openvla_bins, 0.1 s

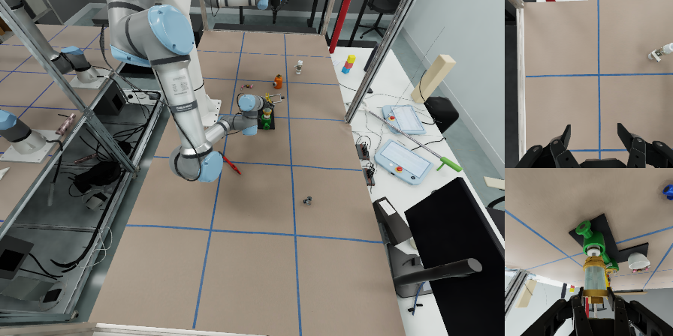R 94 -387 1290, 39 -25 88, -86 -43 26, 51. L 175 -1185 1731, -1 53 85, -7 84 -53, 87. Camera 1009, 1 -56 -83

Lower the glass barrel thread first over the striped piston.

128 129 129 128 128 128 30 128 128 128 128 128 128 254
